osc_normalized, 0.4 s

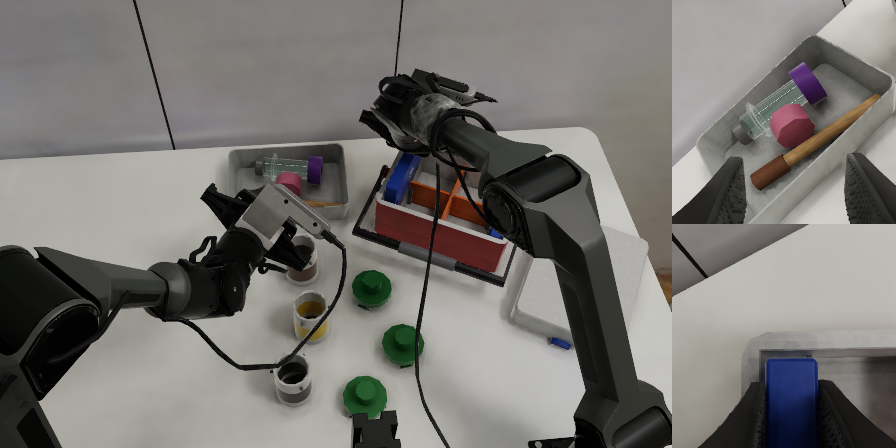R 530 -174 101, 45 -24 -86, -50 -86 -2, 20. L 376 60 165, 85 -33 -42, -51 -74 -44, 40. Camera -211 34 919, 58 -6 -81, -10 -99 0

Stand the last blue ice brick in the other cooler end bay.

[0.003, -0.003, -0.003, 0.000, 0.000, 0.000, 1.00, 0.000, 0.000, 0.000, 0.000, 0.000, 0.000, 0.17]
